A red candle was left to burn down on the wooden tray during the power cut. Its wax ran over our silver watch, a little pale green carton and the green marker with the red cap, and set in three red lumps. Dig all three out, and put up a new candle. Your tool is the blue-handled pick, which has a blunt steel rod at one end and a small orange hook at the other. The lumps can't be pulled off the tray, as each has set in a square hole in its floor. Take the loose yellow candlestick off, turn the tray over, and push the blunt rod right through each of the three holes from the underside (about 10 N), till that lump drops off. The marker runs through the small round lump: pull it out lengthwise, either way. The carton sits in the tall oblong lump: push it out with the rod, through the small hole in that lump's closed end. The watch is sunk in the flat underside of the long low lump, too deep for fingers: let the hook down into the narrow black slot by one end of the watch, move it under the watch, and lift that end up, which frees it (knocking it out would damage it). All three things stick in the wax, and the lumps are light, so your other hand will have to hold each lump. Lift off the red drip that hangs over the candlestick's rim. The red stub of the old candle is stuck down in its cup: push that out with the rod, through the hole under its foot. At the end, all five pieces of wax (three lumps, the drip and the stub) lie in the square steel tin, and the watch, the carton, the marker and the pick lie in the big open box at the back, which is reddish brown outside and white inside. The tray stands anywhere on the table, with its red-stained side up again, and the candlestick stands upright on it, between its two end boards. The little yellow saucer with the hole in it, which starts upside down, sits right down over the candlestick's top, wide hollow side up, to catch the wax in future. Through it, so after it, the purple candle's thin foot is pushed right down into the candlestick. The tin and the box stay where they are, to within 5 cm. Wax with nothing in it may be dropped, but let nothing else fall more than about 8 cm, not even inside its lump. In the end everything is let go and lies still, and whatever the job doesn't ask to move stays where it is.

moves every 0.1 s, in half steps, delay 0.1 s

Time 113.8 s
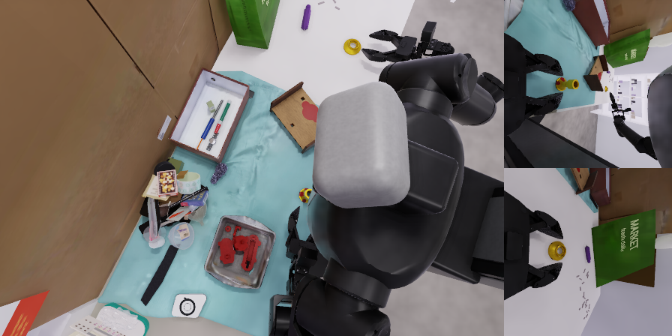C580 R604752416419536546550500587062e639678324 L545749261522540589597501476043e528664143

R505500502
R503498503
R502498504
R502498504
R503498503
R502498504
R502498504
R502496504
R502496504
R503498503
R503498503
R503498503
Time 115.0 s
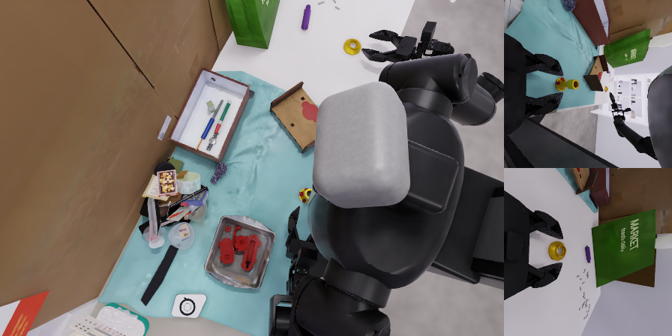C580 R605752415419536546550500587062e639678324 L545749261522540589597500476043e528664143

R502496504
R502496504
R502498504
R503498503
R503498503
R498504505 L502516504
R491512509 L501530508
R476526515 L507534530
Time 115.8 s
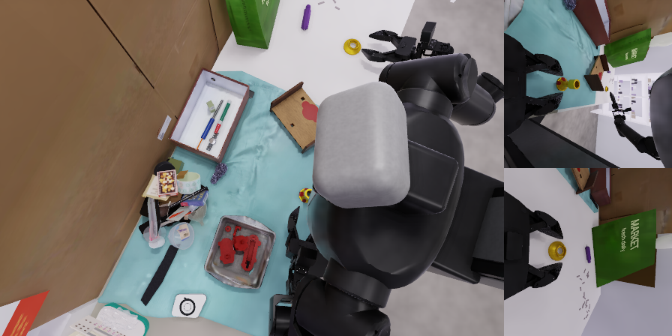C580 R604753416419536546550500587062e638679324 L545751261523540589597500475043e529665144

R465536520 L512530550
R465532520 L512522556
R473522517 L510518550
R484514514 L507514541
R490510511 L508512532
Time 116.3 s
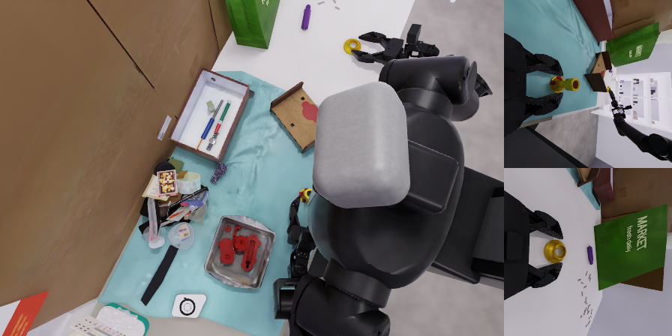C580 R597760419419536546550500587062e632684329 L548758272522540589597500475043e535675150

R494504507 L505508522
R497500503 L504506514
R501500502500500500460 L501502506500500500460
R501500502500500500460 L501502502500500500460
R501498502500500500460 L501500502500500500466e512502501
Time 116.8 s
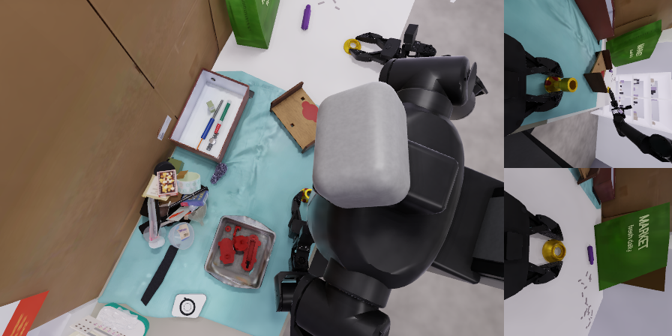C580 R596761420419536546550500587047e630685331 L549759275522540589597500475027e537678152

R502498504500500500460 L501500502500500500481e512502501
R502498504500500500460 L501500502500498500481
R502498504500500500460 L501500502500498500481
hold
hold
